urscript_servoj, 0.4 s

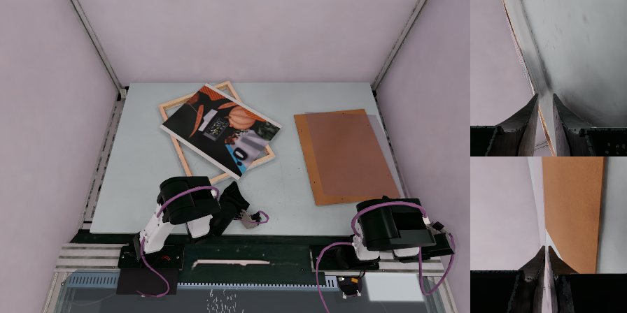R joints -88 76 8 20 -68 47, 173 -463 79, 93 -22 -29, -27 10 -96, 2. L joints -67 122 20 79 -33 81, 248 40 19, 81 -49 -34, -25 25 -94, 14. Camera -167 14 959, 50 3 -87, 1 -100 -2
servoj([-1.5356, 1.3259, 0.1366, 0.3440, -1.1799, 0.8123]) # right
rq_move(248) # right
servoj([-1.1670, 2.1374, 0.3486, 1.3746, -0.5846, 1.4218]) # left
rq_move(212) # left

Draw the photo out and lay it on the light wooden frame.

servoj([-1.4913, 1.5784, 0.1214, 0.5917, -1.0320, 0.7133]) # right
rq_move(255) # right
servoj([-1.1899, 1.8436, 0.3468, 1.1642, -0.5893, 1.4093]) # left
rq_move(131) # left
